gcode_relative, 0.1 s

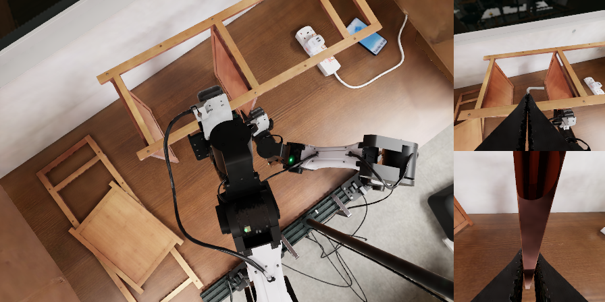R 430 -20 117, 96 -11 -25, -10 -99 2, 10. L 430 116 428, 83 -16 -53, -23 -97 -7, 3. Camera 293 165 950, 8 -7 -99, -59 -80 1

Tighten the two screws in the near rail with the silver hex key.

T1 G91 G1 X0.0 Y0.0 Z0.0 A0.0 B0.0 C0.0 S0.0
T2 G91 G1 X-2.4 Y-11.0 Z0.3 A0.3 B-1.0 C1.1 S0.0
